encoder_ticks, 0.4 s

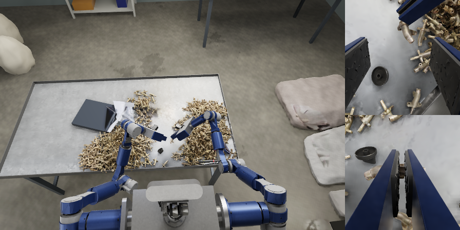R joints -52 101 91 -61 29 95 -45, 510 -25 86, 0 62 -78, 82 -45 -36, 4. L joints -118 -115 114 -98 -13 108 -5, 477 50 155, 17 -53 -83, -58 -73 35, 50. Camera -92 12 1286, 54 -3 -84, -6 -100 0
1462,3193,3079,1355,2384,3123,1535,4,700,737,3347,930,1895,3277,1986,50

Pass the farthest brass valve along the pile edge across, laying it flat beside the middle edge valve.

1448,3262,3198,1346,2260,3150,2028,0,669,867,3459,920,1757,3205,2423,50
